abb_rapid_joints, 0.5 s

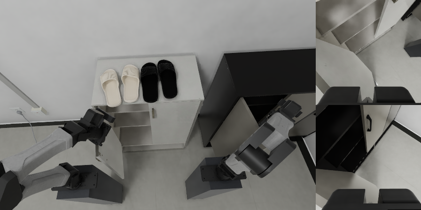R joints -52 79 43 -25 1 0, 176 -564 -23, 30 -40 -86, -79 -61 0, 0. L joints -35 65 36 -37 1 1, 172 217 -34, 32 -24 -92, -59 -81 0, 0. Camera -136 -44 827, 50 -2 -87, -5 -100 -1
T_ROB_R: MoveAbsJ [-51.9,78.5,43.3,-24.6,0.6,0.3], vmax, fine, tool0;
T_ROB_R: g_MoveTo 0.0;
T_ROB_L: MoveAbsJ [-34.9,65.3,35.8,-36.9,0.6,1.0], vmax, fine, tool0;
T_ROB_L: g_MoveTo 0.0;

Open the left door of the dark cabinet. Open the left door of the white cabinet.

T_ROB_R: MoveAbsJ [-45.6,67.6,39.9,-36.1,0.1,0.1], vmax, fine, tool0;
T_ROB_L: MoveAbsJ [-12.7,57.2,31.6,-45.3,0.0,0.2], vmax, fine, tool0;
